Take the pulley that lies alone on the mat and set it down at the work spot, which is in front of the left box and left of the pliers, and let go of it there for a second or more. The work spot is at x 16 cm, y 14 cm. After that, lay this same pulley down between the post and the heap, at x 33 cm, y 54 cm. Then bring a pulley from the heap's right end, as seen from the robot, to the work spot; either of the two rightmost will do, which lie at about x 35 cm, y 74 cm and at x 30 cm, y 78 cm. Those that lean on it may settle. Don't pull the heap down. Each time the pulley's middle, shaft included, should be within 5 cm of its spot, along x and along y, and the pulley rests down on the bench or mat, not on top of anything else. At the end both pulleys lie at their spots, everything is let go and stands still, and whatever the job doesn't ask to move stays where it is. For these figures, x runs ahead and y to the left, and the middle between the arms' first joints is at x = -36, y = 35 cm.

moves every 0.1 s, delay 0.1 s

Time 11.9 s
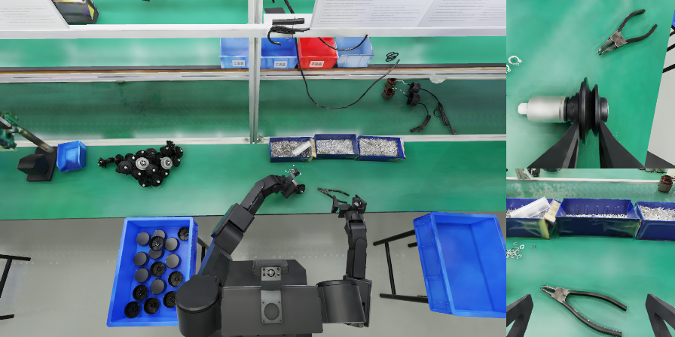C566 R615796349498535594600498502099e615790227 L565815362574567507540465416017e474776304

L503496505
L503498503
L503501502
L503503501
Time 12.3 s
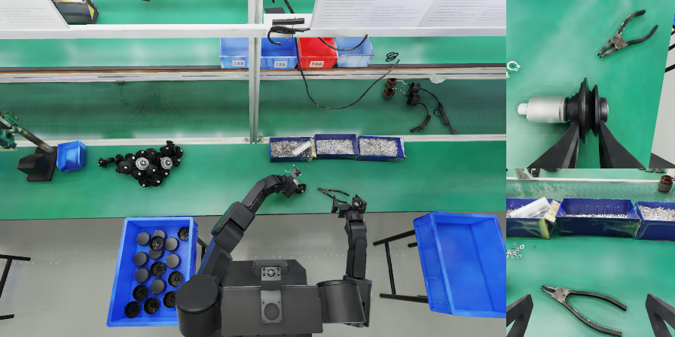C566 R615796349498535594600498502099e615790227 L566816363574567508540466415017e475774306

L503505501e500492507
L501505500e499493506
L497506499
L497502500
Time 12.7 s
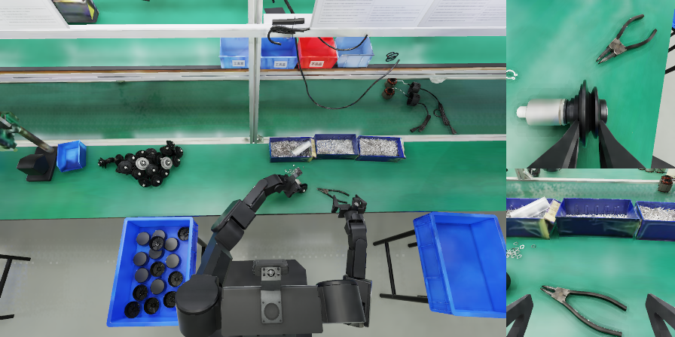C566 R615796349498535594600498502099e615790227 L568816363575566508539466414017e475772308

L498502499
L498502500
L498502500
L498502500
L497502500
L498502500
L498502500
L498502500
L498502500
L498502500
L498502500
L498502500
L498502500
L498502500
L498502500
L498502500
L498502500
L498502500
L499502500
L498502500
L499501500
L499502500
L499501500500500500532
L499501500500500500532
L500500499500500500526
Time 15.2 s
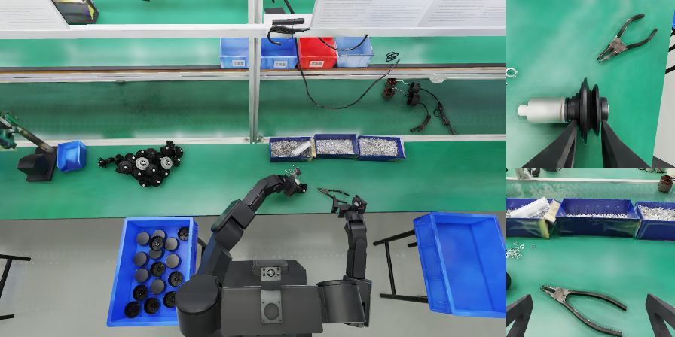C566 R615796349498535594600498502099e615790227 L566817364574566508540466415032e475772308

L509491499501501498506
L512487500502502497500
L509489500
L508491499
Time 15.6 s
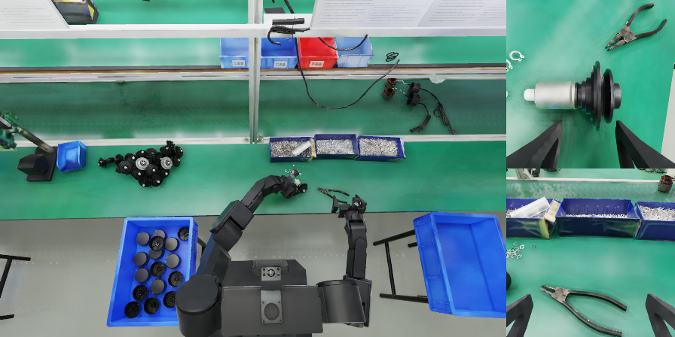C566 R615796349498535594600498502099e615790227 L564819363574567508541465416047e474773307

L501488500
L493486500
L490484501
L484488504
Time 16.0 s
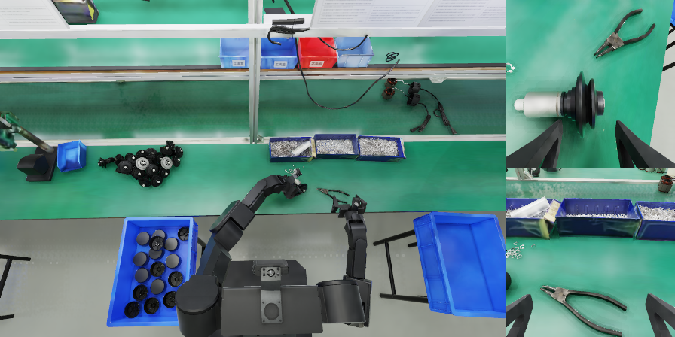C566 R615796349498535594600498502099e615790227 L566815362574567507538466414047e474773307

L486497502
L492500500
L496500500e494499501
L496500501e494498502
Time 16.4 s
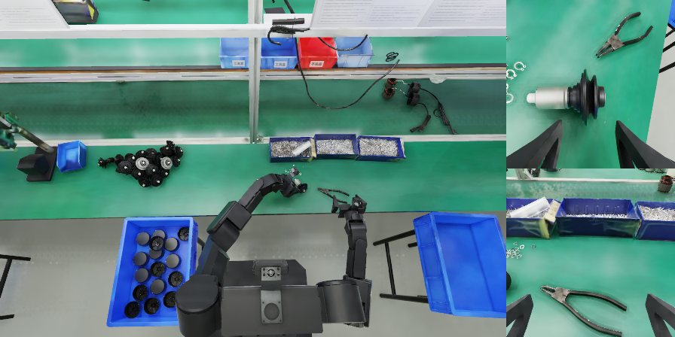C566 R615796349498535594600498502099e615790227 L563812363575566507539465415047e471774307

L494503501
L494501502
L496500502
L498499502
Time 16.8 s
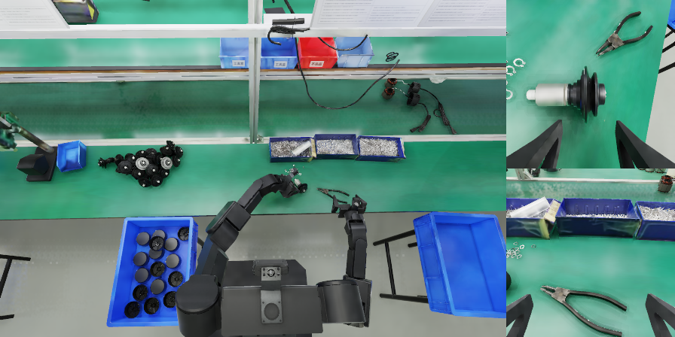C566 R615796349498535594600498502099e615790227 L562813362575566507539465415047e470774307

hold
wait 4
L505503501
L510506501
L511508502499499501500
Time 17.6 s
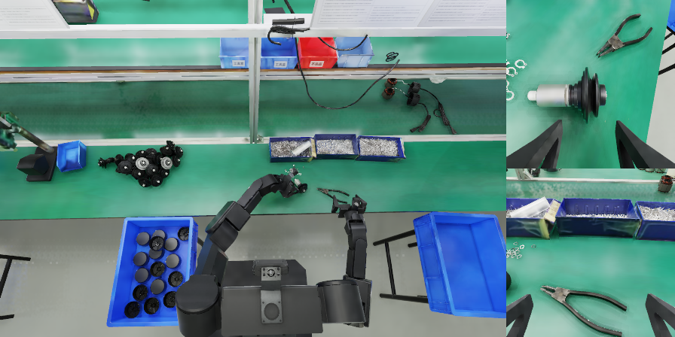C566 R615796349498535594600498502099e615790227 L562813363575565508539465415047e470773307

L510506500
L511505499
L509505500
L509506500e508491507
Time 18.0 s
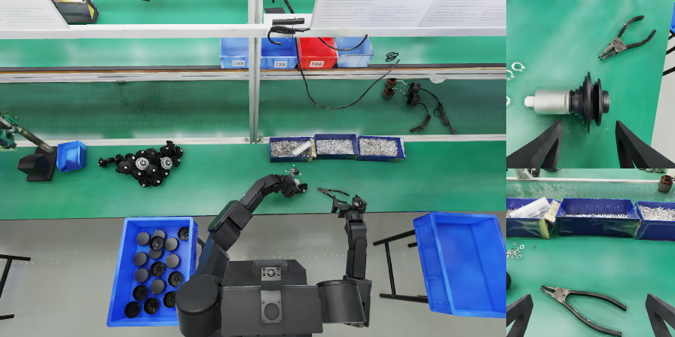C566 R615796349498535594600498502099e615790227 L565815364575565508540464416047e472772308

L511505500e509490507
L509506501500500502500
L507504500
L505504498
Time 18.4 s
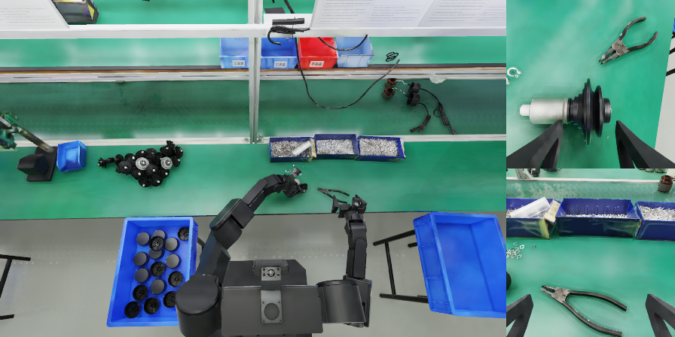C566 R615796349498535594600498502099e615790227 L567816364575565509540464416047e474770310

L504503498
L504503498
L504502498
L504503498
L503501499
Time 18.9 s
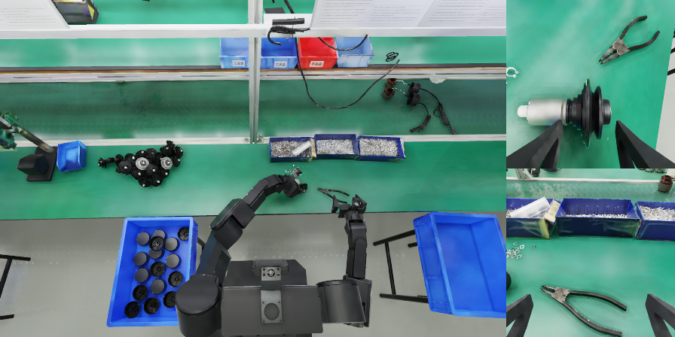C566 R615796349498535594600498502099e615790227 L568817364575566509541465416047e475770310

L501501500
hold
hold
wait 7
L500501500500500500460
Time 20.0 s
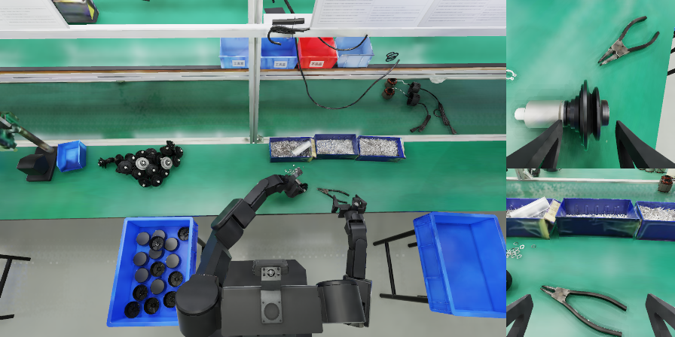C566 R615796349498535594600498502099e615790227 L569817364575566509541465416047e476770310

L500501500500500500460
L501499499500500500468
L501499499501500500474
L501498500501500500474
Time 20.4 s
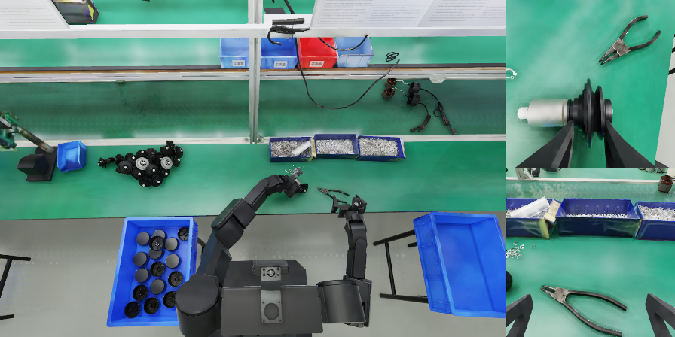C566 R615796349498535594600498502099e615790227 L568817364575566509541465416027e476770310

L500498500501500500474
L500497500
L500498500
hold
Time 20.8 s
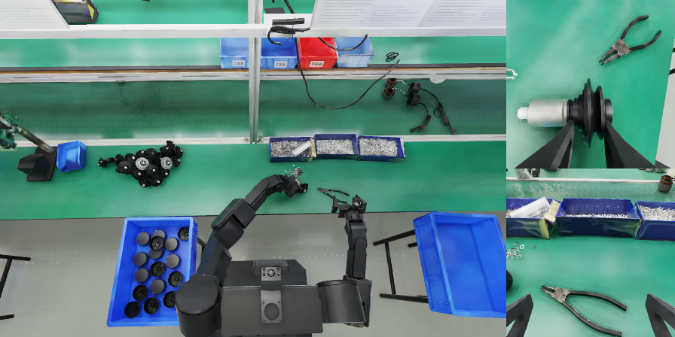C566 R615796349498535594600498502099e615790227 L568817364574566509541465416027e476770310

hold
L496488502
L493476503500498499490
L478466510501493497490
L465460516501489496490
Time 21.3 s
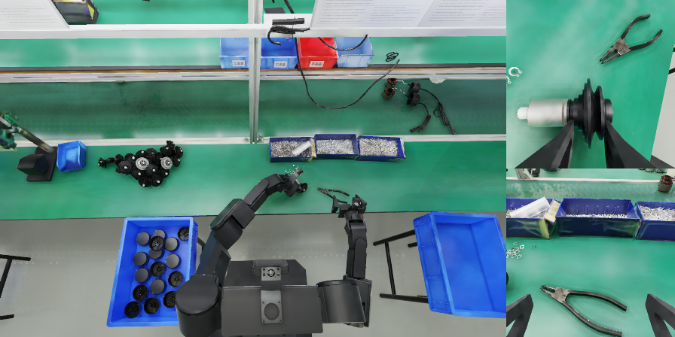C566 R615796349498535594600498502099e615790227 L566814364572569510544466417027e473771309

L461471517502487496490
L466482514502488496490
L469490509501489497490
L480492506501493497490
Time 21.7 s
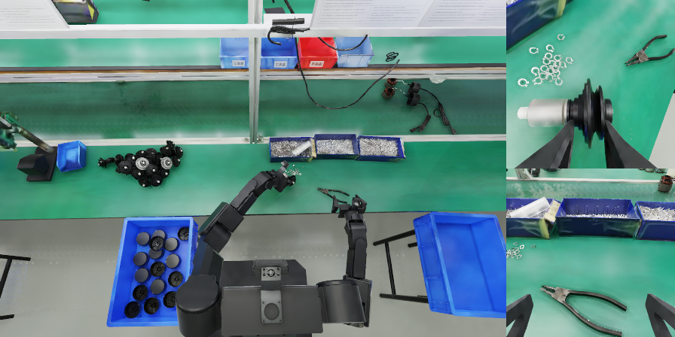C566 R615796349498535594600498502099e615790227 L551807370570568524559465427027e461775305

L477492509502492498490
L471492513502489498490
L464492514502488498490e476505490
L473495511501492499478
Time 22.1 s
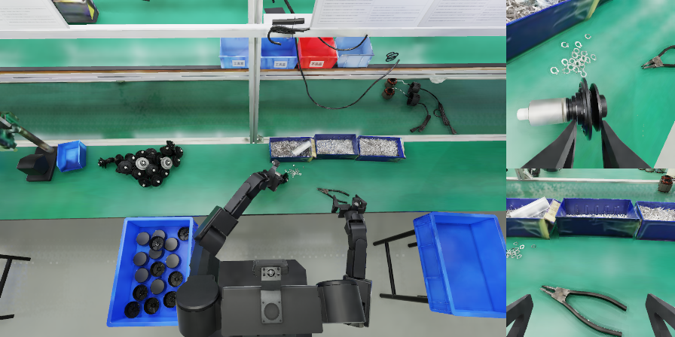C566 R615796349498535594600498502099e615790227 L542806373566567533568466435012e456778301

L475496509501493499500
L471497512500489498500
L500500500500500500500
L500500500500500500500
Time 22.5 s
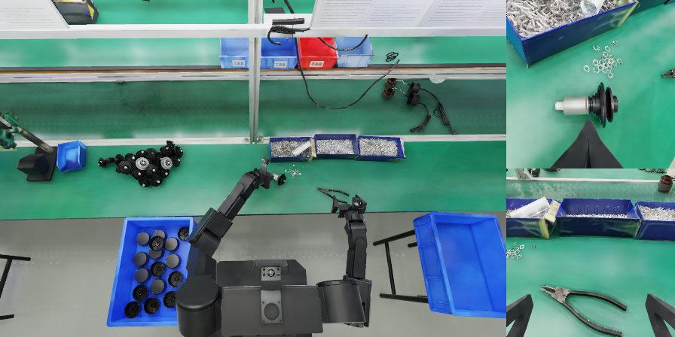C566 R615796349498535594600498502099e615790227 L533806376563567541574465443000e451779299

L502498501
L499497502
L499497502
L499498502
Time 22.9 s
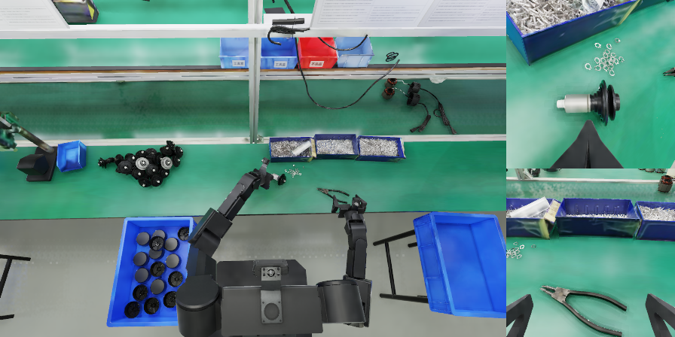C566 R615796349498535594600498502099e615790227 L533806376562567540574466443000e451779298

L501498495500498499527
L503499489500497499527
L507500483501498498520
L506500486
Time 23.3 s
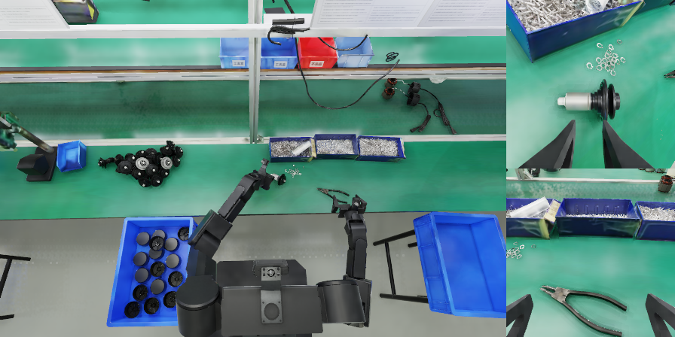C566 R615796349498535594600498502099e615790227 L532806375561567543576466445024e451781297

L507498488500500498524
L506497491501499499523
L506498490501499499512
L507499488
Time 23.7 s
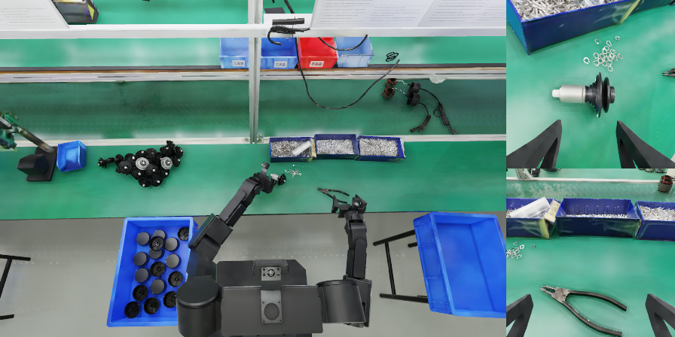C566 R615796349498535594600498502099e615790227 L533807371559566545578466448049e451783293

L507499489
L507499490500500499500
L506499493
L507499494
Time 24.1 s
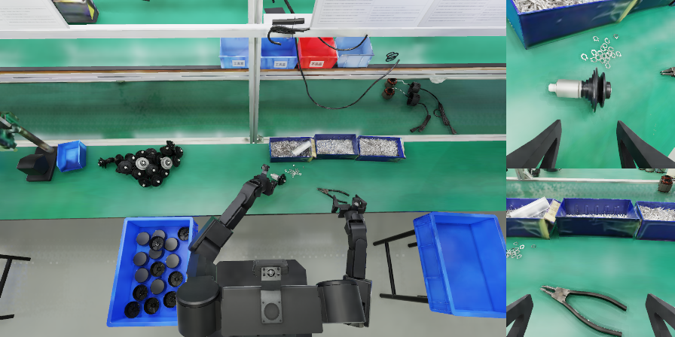C566 R615796349498535594600498502099e615790227 L533807369559566546579465449049e451785292

L506499496
L506499496
L506499496
L505500496
L502501497
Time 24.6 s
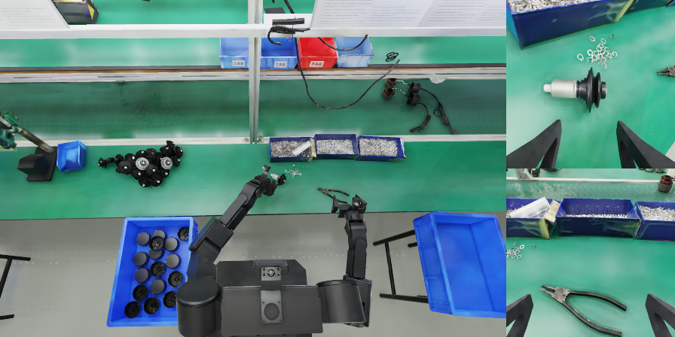C566 R615796349498535594600498502099e615790227 L534806369560566546578465448049e452785291

hold
hold
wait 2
L506506505
L512512509500499500500
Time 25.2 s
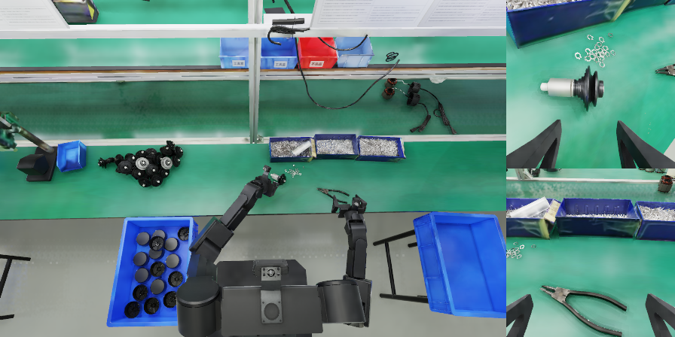C566 R615796349498535594600498502099e615790227 L535806368560565546578465448049e452785291

L509512508
L506512508
L504510512
L506510512
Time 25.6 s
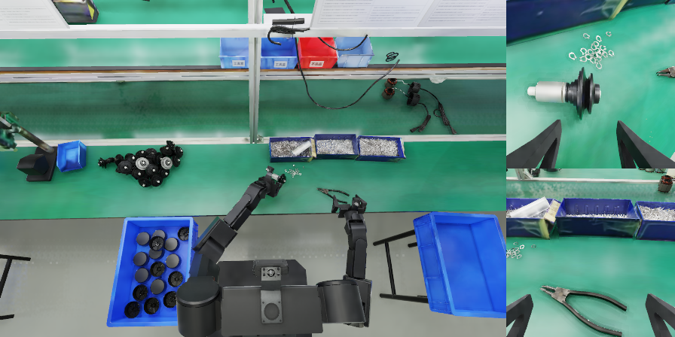C566 R615796349498535594600498502099e615790227 L539811369561565546578464448049e456786292

L505507511
L501504509
L500504509
L502503509
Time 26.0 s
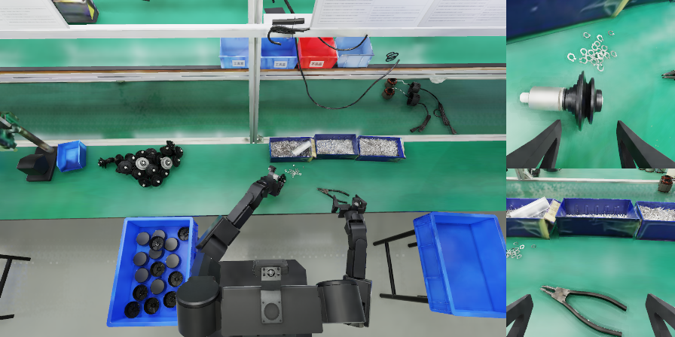C566 R615796349498535594600498502099e615790227 L542814371561565545578464449049e458785293

L503503509
L503504509
L502504509501498501500
L500502508
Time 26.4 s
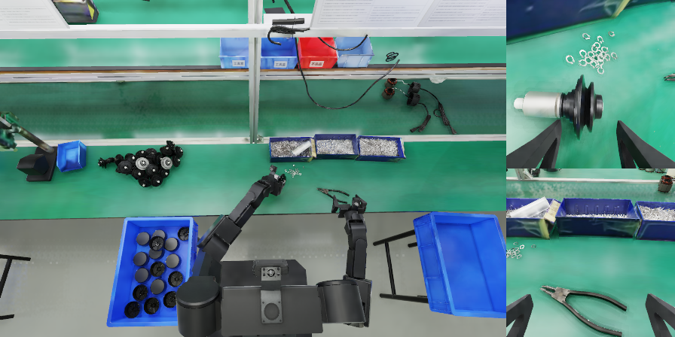C566 R615796349498535594600498502099e615790227 L543815372561565546578464449049e460785294

L499500506e499495507
L498500506
L496499506
L495499507
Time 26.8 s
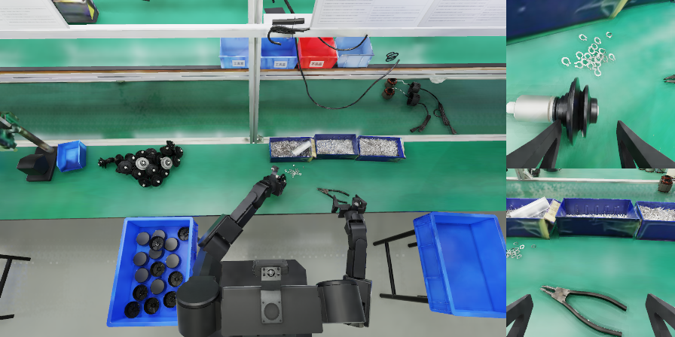C566 R615796349498535594600498502099e615790227 L545816372560565546578464448049e461784295

L495500507
L496500505
L497500503
L498500501
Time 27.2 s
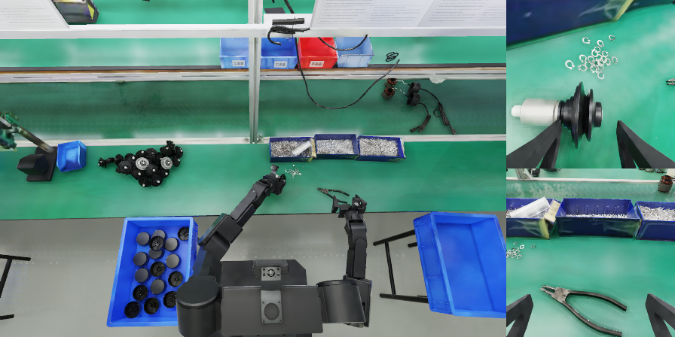C566 R615796349498535594600498502099e615790227 L545815373560565547578465449049e461783296

L498500501
L498500501
L498500501
L498501501
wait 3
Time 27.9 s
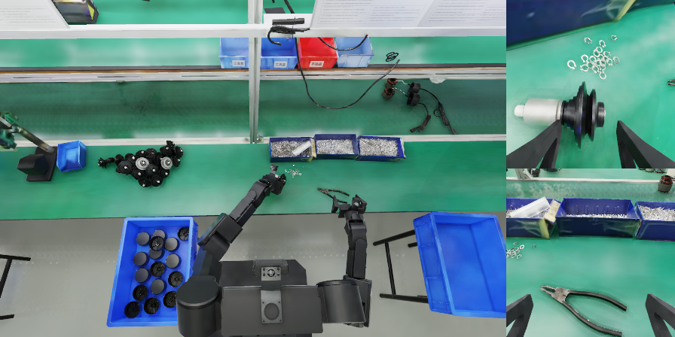C566 R615796349498535594600498502099e615790227 L544815374560565547579465449049e461783296

hold
L500500500500500500460
L500500500499500500460
L500500500500501500466
L500500500500500500484
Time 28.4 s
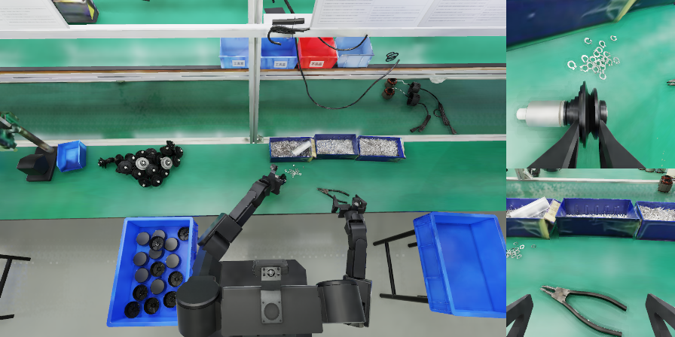C566 R615796349498535594600498502099e615790227 L544815374560565547578465449017e460783296

L500500500500500500484
L500500500500500500484
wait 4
L497489501
L493478503
L478468510501495499490
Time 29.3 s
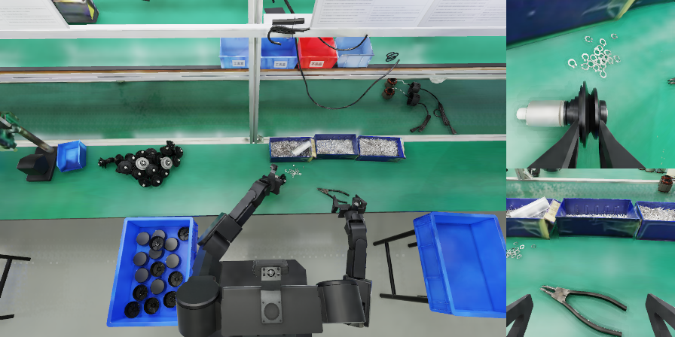C566 R615796349498535594600498502099e615790227 L543815373559567545579465450017e460783296

L466458517503492498490
L465464518504492497490
L468476515504492497490
L469487511502491498490
